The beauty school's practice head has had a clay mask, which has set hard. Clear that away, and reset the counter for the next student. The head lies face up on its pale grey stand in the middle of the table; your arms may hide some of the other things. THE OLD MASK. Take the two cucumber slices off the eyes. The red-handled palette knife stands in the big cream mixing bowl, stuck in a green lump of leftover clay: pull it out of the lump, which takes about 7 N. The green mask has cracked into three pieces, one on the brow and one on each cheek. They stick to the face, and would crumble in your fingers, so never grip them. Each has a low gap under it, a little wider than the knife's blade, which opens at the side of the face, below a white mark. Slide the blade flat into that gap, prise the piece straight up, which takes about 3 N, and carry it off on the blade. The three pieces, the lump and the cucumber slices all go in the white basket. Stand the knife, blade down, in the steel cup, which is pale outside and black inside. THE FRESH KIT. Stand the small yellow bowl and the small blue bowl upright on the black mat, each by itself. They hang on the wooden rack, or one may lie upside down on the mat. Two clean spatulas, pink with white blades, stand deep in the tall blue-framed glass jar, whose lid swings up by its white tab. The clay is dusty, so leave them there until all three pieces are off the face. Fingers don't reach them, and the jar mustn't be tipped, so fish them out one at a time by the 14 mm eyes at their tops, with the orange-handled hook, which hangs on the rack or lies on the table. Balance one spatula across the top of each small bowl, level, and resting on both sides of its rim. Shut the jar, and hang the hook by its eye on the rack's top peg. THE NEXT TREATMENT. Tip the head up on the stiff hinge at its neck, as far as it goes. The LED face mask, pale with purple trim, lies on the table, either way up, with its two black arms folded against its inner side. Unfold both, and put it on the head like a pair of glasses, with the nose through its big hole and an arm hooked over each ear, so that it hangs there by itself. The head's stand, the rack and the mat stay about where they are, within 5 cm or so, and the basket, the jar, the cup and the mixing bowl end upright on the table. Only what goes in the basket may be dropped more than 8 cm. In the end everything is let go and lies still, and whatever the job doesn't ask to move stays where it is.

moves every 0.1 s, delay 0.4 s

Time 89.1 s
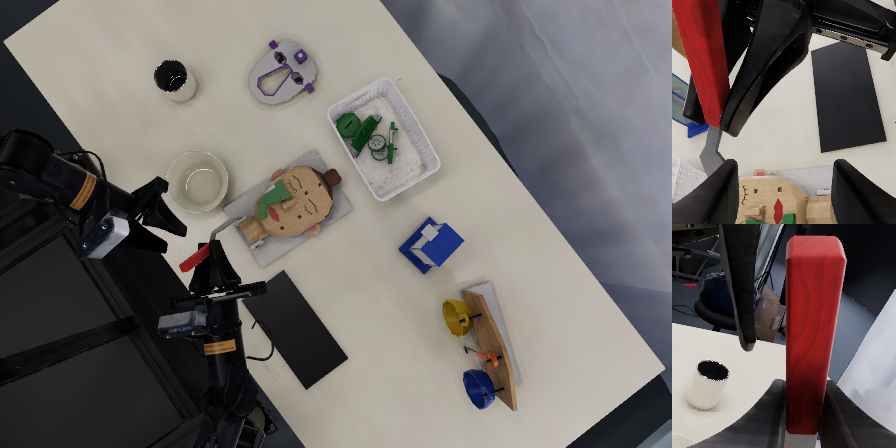C587 R458711251481508598589458521013 L443712250567559455426546450040

R489506491499495501490 L491489488498505500500
R491504493499496502490 L493490490498504500500
R492503495500497502490 L494491491498504500500
R493503496500497502490 L494492492498503500500
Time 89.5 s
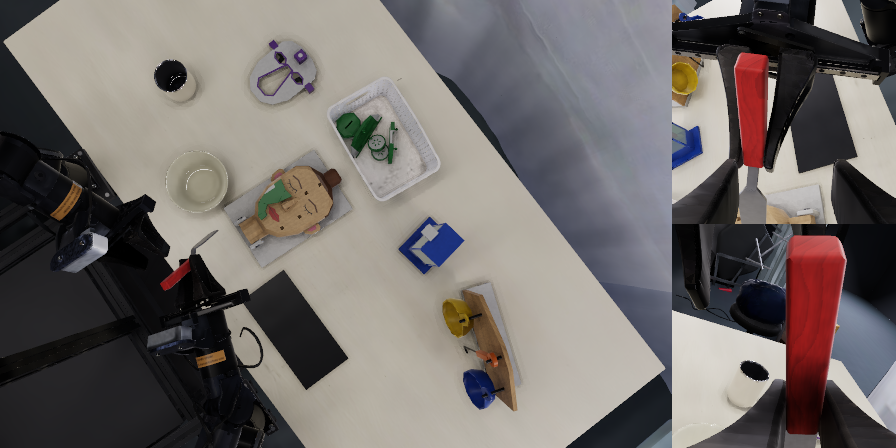C587 R449715245469510595584456532013 L437707243561559447421544459040

R495503496500497502490 L494492492498503500500
R495501496500498502490 L495492493498503500500
R495501496500498502490 L496493494498502500500
R497501498 L496493494
